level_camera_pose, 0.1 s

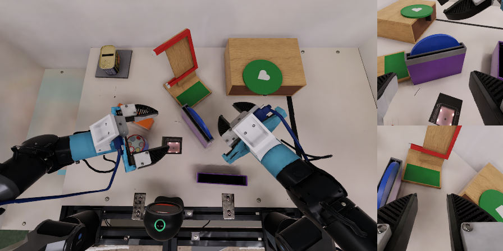R 107 423 154, -39 53 75, 71 -35 61, 35. L -84 446 114, 87 40 30, 33 0 -95, 89. Camera 585, -1 96 28, 100 1 0
R527606288461553575571465561035 L479612278587540530533500405089

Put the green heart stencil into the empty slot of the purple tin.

R535609293468543584556437554036 L479612278587540530533500405090
